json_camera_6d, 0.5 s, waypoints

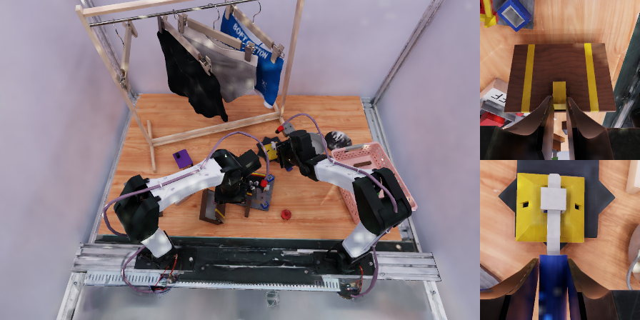R 169 -13 1046, -32 -26 91, 91 -37 21, 26. L -60 138 904, 4 51 86, -5 86 -51, 12. Camera 956, -1 -51 -86
{"right": {"position": [0.169, -0.013, 1.046], "rotation": [-0.281, -0.892, -0.355, 0.906, -0.369, 0.209], "gripper": 0.026}, "left": {"position": [-0.060, 0.138, 0.904], "rotation": [0.998, 0.021, -0.063, -0.051, 0.858, -0.511], "gripper": 0.012}}

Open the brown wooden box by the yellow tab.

{"right": {"position": [0.169, -0.015, 1.043], "rotation": [-0.278, -0.889, -0.363, 0.906, -0.369, 0.209], "gripper": 0.000}, "left": {"position": [-0.060, 0.140, 0.905], "rotation": [0.953, 0.182, 0.244, -0.034, 0.862, -0.506], "gripper": 0.000}}
